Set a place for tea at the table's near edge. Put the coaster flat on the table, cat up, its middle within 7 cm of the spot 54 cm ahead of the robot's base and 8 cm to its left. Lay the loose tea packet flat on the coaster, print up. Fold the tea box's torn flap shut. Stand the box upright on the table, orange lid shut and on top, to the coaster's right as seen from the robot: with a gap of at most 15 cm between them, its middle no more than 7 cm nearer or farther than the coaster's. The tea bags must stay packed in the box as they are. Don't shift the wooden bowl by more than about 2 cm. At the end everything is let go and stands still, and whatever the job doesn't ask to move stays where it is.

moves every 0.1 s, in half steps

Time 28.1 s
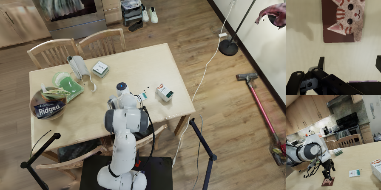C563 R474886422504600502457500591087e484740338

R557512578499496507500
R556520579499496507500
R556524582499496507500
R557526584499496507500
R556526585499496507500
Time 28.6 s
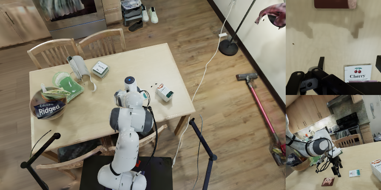C563 R487885432504600502456500590087e490745341

R554524581499496507500
R548524576499496507500
R539524568501496508500
R530526560501498508500
R522526551501498508500
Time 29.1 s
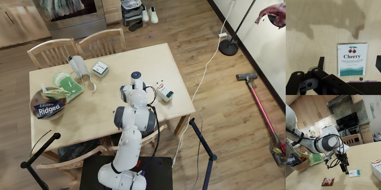C563 R497885442504600502455500589087e494751344

R518524544499498507500
R514524539499498507500
R511522536501498508500
R511522533501498508500
R512522532501498508500
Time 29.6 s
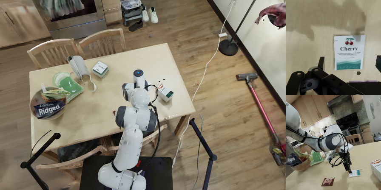C563 R500886445503600501454500589087e495754346

R512522532500500506500
R509522529500500506500
R505522525500500506500
R502522520500498506500
R501522517500498506500
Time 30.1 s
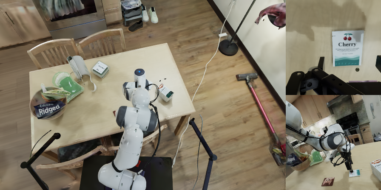C563 R502886447503600501454500589087e496756347

R500522516500498506500
R501518514500500506500
R501514511
R499506507
hold
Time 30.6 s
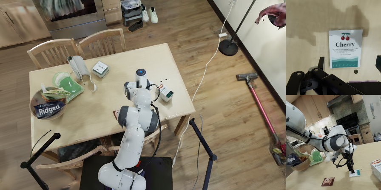C563 R502889449501600501454499589087e497760348

R497496500
R497494497
R500496497
R501498496
R501498496
R501498496
R501498496
R501498496
R501498496
R501498496
R501498496
R501498496
R501498496
R501498496
R501496496
R503496497
R501496498
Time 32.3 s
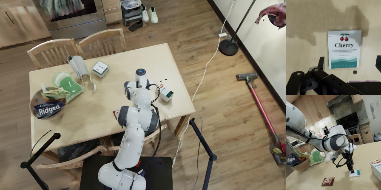C563 R501888449501600501454499589087e497760348

hold
hold
R500516497
R500530494
R498534496
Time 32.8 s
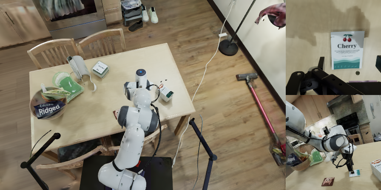C563 R502889447501600500454500589087e497759348

R499538502
R498540509
R495540515
R497540519507500501500
R496540520507500501500
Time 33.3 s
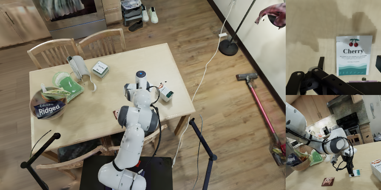C563 R502893445501600499453502589087e497761348

R497534521507500501500
R497530521507500501500
R499528523507500501500
R499526523507500501500
R500526524506500500500
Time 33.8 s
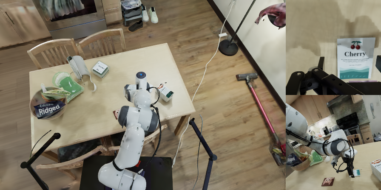C563 R502895445500600499454501589087e497762349

R499524526506500500500
R499522526507500501500
R498520527507500501500
R498520527507500501500
R498520527507500501460
